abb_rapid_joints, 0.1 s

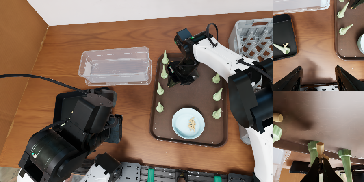R joints 31 134 106 -60 -34 89, 353 50 56, -25 50 -83, -86 -50 -4, 4. L joints -29 45 64 -83 -12 -23, 150 205 249, 50 -3 -87, -6 -100 0, 43. Camera 40 24 754, 37 22 -91, 10 -98 -19
T_ROB_R: MoveAbsJ [30.8,134.0,106.0,-60.5,-34.2,89.0], vmax, fine, tool0;
T_ROB_R: g_MoveTo 4.1;
T_ROB_L: MoveAbsJ [-28.9,44.7,63.6,-82.6,-11.6,-22.8], vmax, fine, tool0;
T_ROB_L: g_MoveTo 43.3;

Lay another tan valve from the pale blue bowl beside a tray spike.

T_ROB_R: MoveAbsJ [31.8,134.6,104.5,-58.0,-34.0,90.0], vmax, fine, tool0;
T_ROB_R: g_MoveTo 0.0;
T_ROB_L: g_MoveTo 44.0;
